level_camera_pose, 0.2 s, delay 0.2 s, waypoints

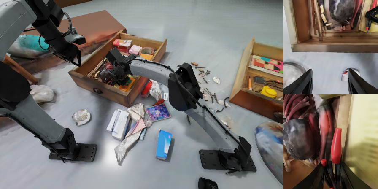R -178 498 484, -48 79 38, 69 61 -39, 25. L -330 328 446, 0 98 20, 89 9 -44, 51. Camera 557, -3 80 60, 100 4 0
R456625371452579538569561461025 L418582362500598520589509456051

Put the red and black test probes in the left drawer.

R456624372453579539569561461038 L418582362499598519589509456052
